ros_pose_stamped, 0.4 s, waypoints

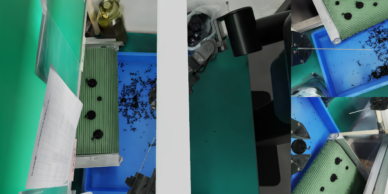R 314 -1 256, 61 54 -57, 68 -73 4, 31. L 371 238 334, 25 -8 -97, -88 39 -26, 1. Camera 345 203 1122, 0 -25 -97, -100 -2 0
right_pose: {position: {x: 0.3144, y: -0.0012, z: 0.2561}, orientation: {x: -0.822, y: -0.334, z: -0.436, w: 0.154}}
right_gripper: {position: 0.0312}
left_pose: {position: {x: 0.3706, y: 0.2379, z: 0.3335}, orientation: {x: -0.543, y: 0.830, z: -0.100, w: 0.083}}
left_gripper: {position: 0.0015}

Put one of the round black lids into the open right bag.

right_pose: {position: {x: 0.3115, y: -0.0020, z: 0.2540}, orientation: {x: -0.824, y: -0.332, z: -0.433, w: 0.154}}
right_gripper: {position: 0.0205}
left_pose: {position: {x: 0.3723, y: 0.2343, z: 0.3289}, orientation: {x: -0.542, y: 0.830, z: -0.100, w: 0.082}}
left_gripper: {position: 0.0000}
